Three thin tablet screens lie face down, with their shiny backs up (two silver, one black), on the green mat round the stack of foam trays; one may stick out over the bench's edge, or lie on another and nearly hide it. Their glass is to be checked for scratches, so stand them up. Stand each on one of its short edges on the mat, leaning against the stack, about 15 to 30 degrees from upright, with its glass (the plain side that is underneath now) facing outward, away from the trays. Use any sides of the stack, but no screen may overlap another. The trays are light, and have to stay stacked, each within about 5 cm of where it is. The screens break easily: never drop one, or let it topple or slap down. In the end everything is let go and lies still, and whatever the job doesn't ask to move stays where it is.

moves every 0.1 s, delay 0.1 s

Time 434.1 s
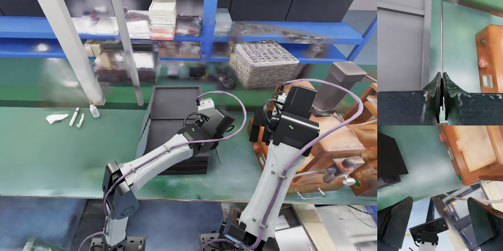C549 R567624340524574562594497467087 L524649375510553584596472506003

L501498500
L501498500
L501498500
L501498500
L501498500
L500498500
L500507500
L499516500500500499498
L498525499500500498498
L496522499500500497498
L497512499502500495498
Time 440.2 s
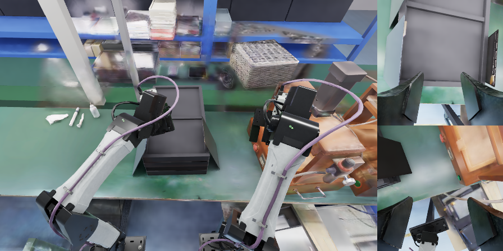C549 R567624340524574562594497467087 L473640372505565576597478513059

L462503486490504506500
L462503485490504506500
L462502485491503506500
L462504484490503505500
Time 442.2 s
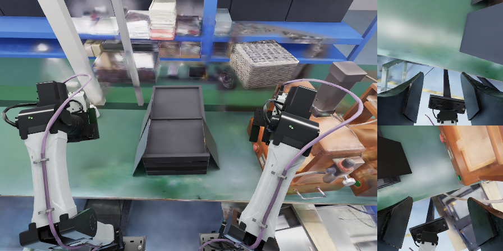C549 R567624340524574562594497467087 L412633352484581556598504522059

L494513502494503498500
L495512502494503498500
L494512502494502497500
L494512502494502497500
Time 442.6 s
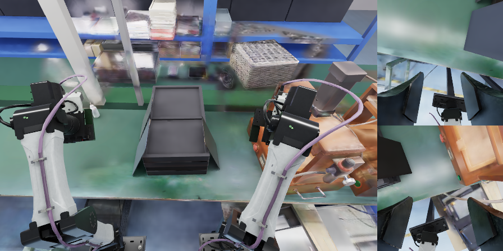C549 R567624340524574562594497467087 L409633351483582555598506521059

L497513504495502497500
L500513505495502496500
L502513505495502496500
L502513505495502496500
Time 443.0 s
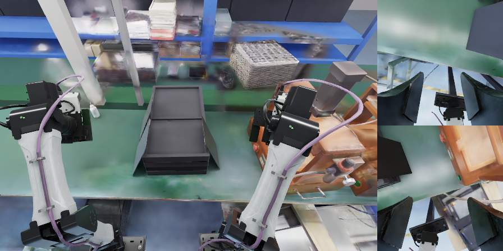C549 R567624340524574562594497467087 L408632350483582554598507521059

L501513506495501496500
L501513506496501496500
L501511505496501497500
L501507502498501498500
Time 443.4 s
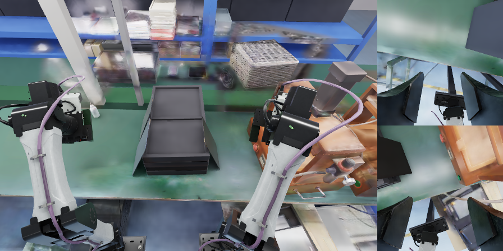C549 R567624340524574562594497467087 L408634351485584552598506520059

L501504501
L501503500
L500503500
L500503499
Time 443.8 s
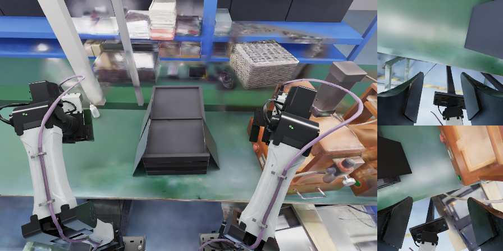C549 R567624340524574562594497467087 L408635352486584552598505519059

L500503499
L500503499
L500503500
hold
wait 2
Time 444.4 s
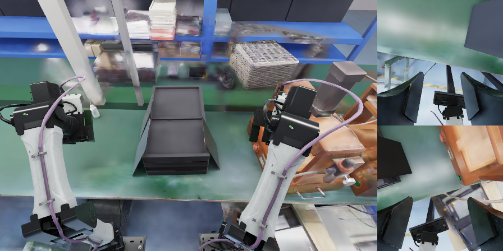C549 R567624340524574562594497467087 L408636351486585551598505519059

hold
hold
hold
hold
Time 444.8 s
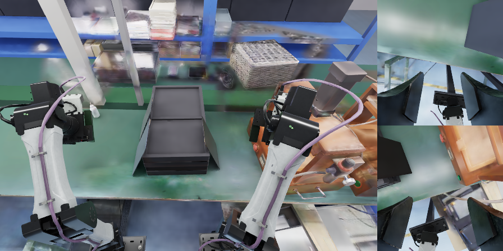C549 R567624340524574562594497467087 L408636351486585551598504519059

hold
hold
hold
hold
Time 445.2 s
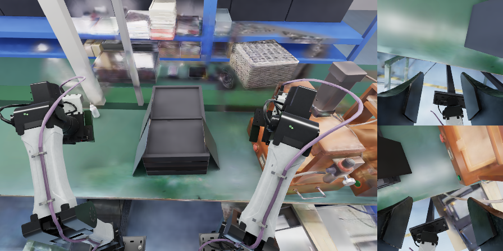C549 R567624340524574562594497467087 L408636351486585551598504519059

hold
hold
hold
hold
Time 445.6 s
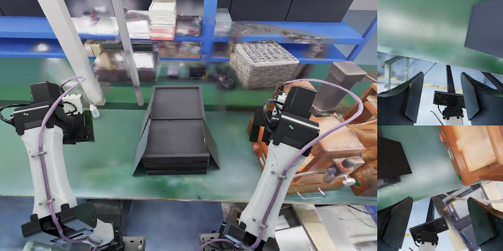C549 R567624340524574562594497467087 L408636351486585551598504519059

done
